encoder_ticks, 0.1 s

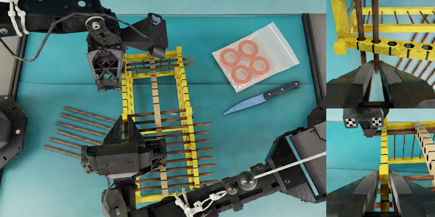R joints 22 50 -39 -69 100 106, -4 85 190, 95 10 -31, 10 -99 -3, 9. L joints 20 4 14 1 73 14, 124 122 157, 1 2 -100, -100 -10 -1, 4. Camera -135 6 694, 29 1 -96, 0 -100 -1
2293,2614,1603,1262,3182,3256,9,2273,2097,2204,2054,2873,2211,4

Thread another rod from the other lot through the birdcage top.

2292,2628,1600,1273,3181,3250,0,2271,2104,2195,2054,2875,2209,16
